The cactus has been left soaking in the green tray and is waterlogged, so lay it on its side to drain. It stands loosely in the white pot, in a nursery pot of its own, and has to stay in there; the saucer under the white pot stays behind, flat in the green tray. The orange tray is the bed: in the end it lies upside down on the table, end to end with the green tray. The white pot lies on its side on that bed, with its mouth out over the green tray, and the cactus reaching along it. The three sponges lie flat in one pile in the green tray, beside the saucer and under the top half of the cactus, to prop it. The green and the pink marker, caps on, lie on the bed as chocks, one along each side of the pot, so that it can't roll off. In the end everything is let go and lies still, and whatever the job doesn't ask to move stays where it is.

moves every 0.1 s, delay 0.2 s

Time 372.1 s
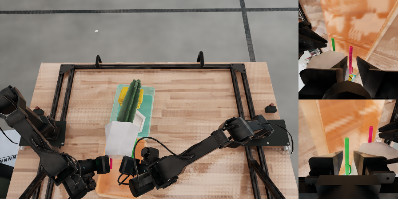C563 R477723295445577534421440509034 L444723296558577527420560500034

R549476497500500500526 L474474513484481489527
R551478495500500500514 L485476518475471483515
R551479495 L491478520471466481505
R541484496 L494479521468463479500
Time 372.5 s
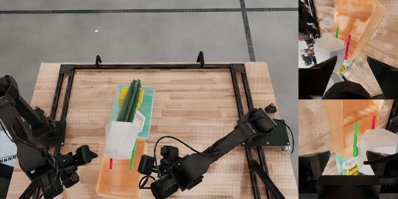C563 R496713293446577534421440509078 L433713301561574527432567470079

R531487497 L495478521468464479500
R515494500 L494478522467465479500
R505498500 L494478521466466479500
L494479521465466478500
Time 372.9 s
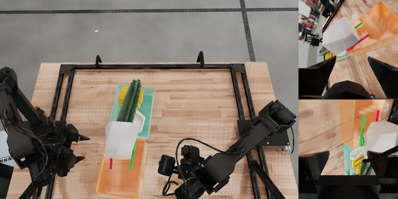C563 R508706292445576534421439509078 L430704310568568529480554418079

L494479521465466478500
L495483517472474482500
L496486512479481486500
L499492506490491493500
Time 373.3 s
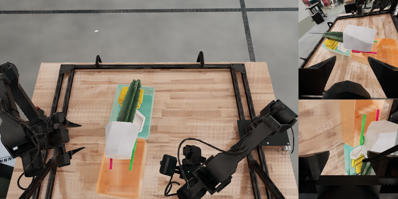C563 R508706292445576534421439509078 L427696318573561531532510406079

L500497502496496498500
hold
hold
hold
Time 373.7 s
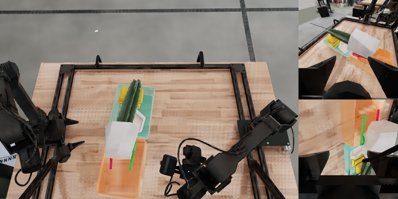C563 R508707292445576534421439509079 L427694320573560533540501408079

hold
hold
hold
hold
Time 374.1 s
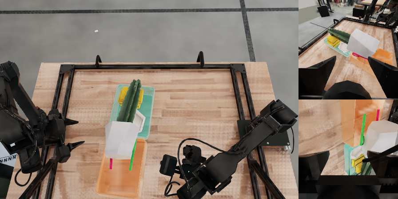C563 R508707292445576535421439509079 L427694320574560532540500408079

hold
hold
hold
hold
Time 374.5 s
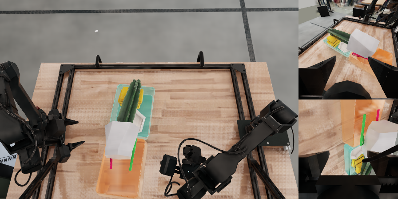C563 R508707292445576535421439509079 L427694320574560532540500408079

hold
hold
hold
hold
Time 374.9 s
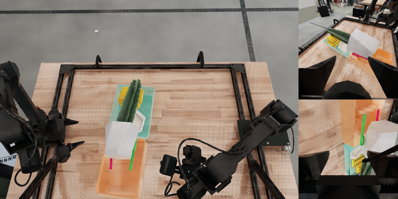C563 R508707292445576535421439509079 L427694320574560532540500408079

done
